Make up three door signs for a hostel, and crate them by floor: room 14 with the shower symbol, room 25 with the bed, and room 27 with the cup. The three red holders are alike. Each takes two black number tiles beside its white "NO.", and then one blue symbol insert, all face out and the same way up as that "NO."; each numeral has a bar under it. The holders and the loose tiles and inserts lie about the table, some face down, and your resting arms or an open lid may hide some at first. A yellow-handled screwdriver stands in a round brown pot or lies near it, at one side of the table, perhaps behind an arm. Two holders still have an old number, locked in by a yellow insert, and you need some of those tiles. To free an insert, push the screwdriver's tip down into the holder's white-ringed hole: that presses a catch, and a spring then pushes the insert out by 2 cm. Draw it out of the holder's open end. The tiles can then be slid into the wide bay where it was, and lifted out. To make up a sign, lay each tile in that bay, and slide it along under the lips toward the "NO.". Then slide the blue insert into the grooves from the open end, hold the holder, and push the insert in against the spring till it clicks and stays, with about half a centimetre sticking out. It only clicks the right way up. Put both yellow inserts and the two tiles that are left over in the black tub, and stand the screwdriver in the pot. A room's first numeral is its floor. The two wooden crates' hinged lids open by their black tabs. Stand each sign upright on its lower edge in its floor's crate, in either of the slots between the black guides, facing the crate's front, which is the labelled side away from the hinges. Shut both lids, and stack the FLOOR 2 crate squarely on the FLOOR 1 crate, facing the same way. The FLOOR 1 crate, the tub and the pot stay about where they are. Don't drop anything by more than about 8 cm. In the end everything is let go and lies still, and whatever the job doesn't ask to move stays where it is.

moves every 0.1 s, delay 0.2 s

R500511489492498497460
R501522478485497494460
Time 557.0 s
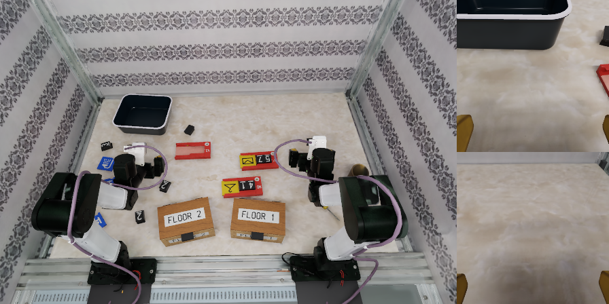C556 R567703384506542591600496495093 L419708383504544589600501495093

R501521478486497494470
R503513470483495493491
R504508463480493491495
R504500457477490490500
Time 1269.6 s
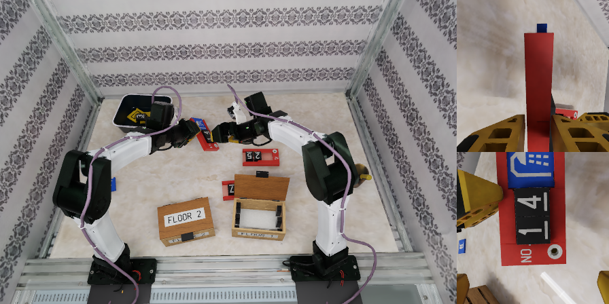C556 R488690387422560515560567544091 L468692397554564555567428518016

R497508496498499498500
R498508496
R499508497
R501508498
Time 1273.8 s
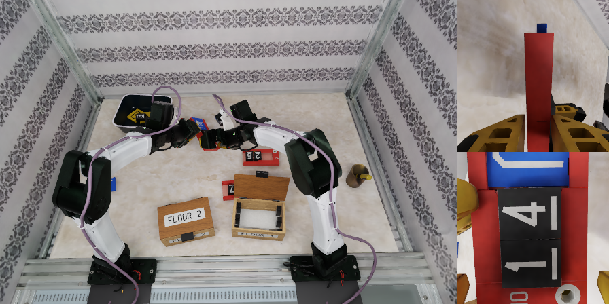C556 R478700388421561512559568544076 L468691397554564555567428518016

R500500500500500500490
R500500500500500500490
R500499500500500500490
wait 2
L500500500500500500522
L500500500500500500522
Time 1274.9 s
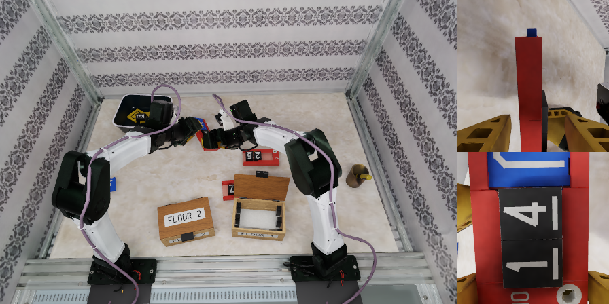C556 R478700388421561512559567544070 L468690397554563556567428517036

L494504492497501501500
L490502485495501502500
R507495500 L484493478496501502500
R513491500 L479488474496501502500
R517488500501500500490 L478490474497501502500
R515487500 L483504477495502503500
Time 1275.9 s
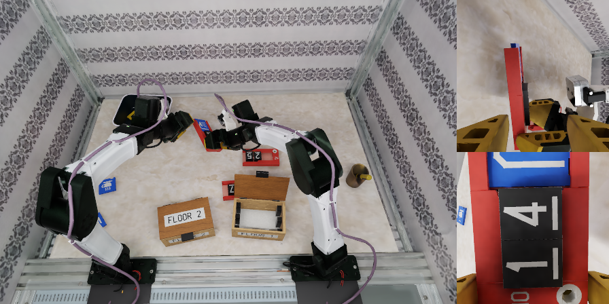C556 R480701388423563511561567542070 L462678392554559559565426515044

R495489501505501501490 L496515490497501502500
R498489503505501502490 L500519493496502502500
R500488504505501502490 L502522494496502502500
R500488505505501502490 L504524495495502502500
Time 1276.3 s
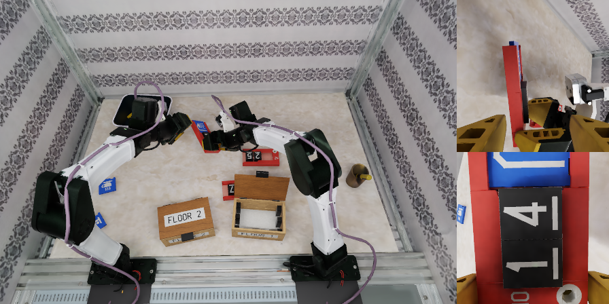C556 R478702386424564511562567542070 L461677391554559560565426514044

R500488505505501502490 L505526496495502502500
R500489504504501502490 L504526497495502502500
R501489503503501502490 L503526497495502502500
R501491501 L503527496495502503500
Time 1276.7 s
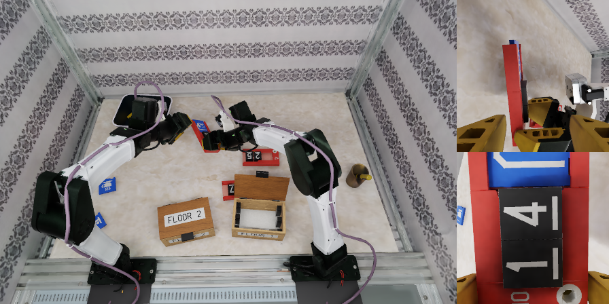C556 R478702387424563512562566543070 L461677391554559560565425514044

R502492500 L503526496495502503500
R502493500 L503526496495502503500
R501496500 L503526496495502503500
L502524495495502502500
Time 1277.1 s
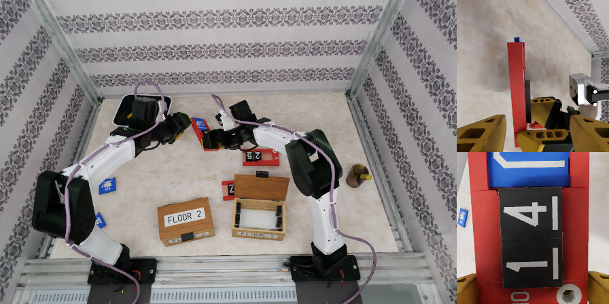C556 R478699388423562514561566544070 L461678392554559560565425514044

R501502500 L501516495497501502500
R501502500 L500506497
R501502499
R500502499
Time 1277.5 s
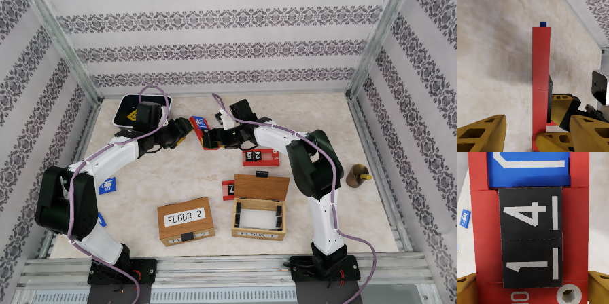C556 R478699388422561514561566544070 L461684390554562557567427517044

R500502499
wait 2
L505502505500500499500
L510504509
L513509512
L513509513500500498500
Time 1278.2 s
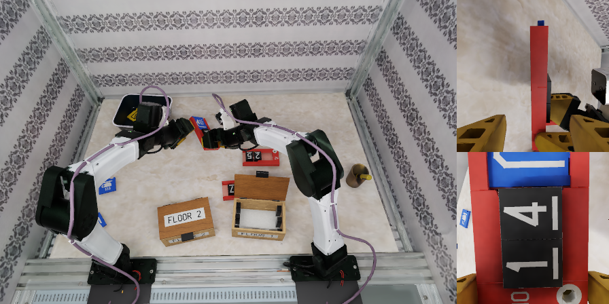C556 R478699388422562514561566544070 L463684391554562557567427515044

L510504514
L508498515501498498500
L507495513501498498500
L507495512501498498500
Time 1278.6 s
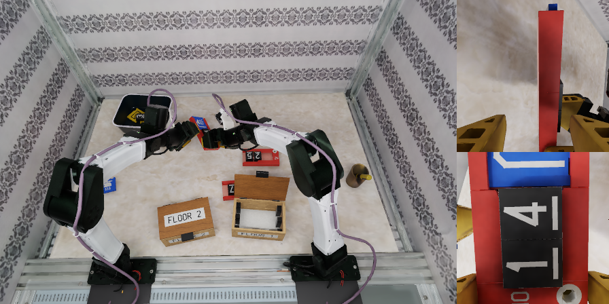C556 R478699388422562514561566544070 L466690392555563554568428515044

L506494513501498498500
L506494514501497498500
L507496514501497498500
L506494513501497498500
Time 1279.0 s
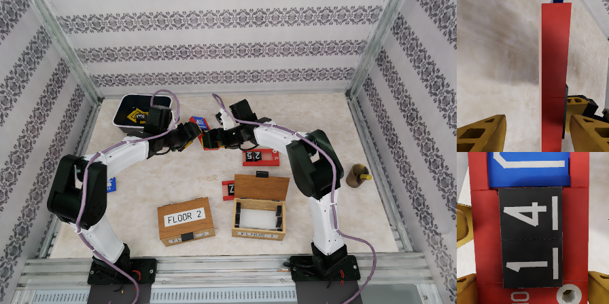C556 R478699388422562514561566544070 L467692393556564553568428515044

L504492512502497498500
L502489512502497498500
L501488511502497498500
L501489511502497498500
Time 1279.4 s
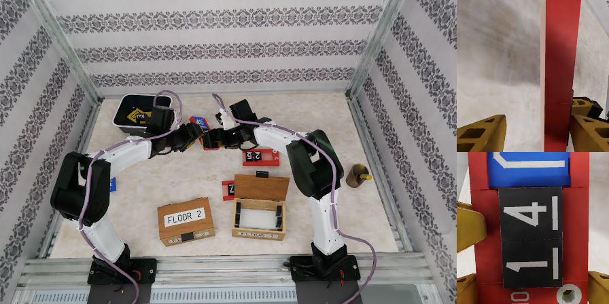C556 R478699388422562514561566544070 L468693393556564552568428515044

L501489511502497498500
L501491509501497499500
L500496505
L499500502
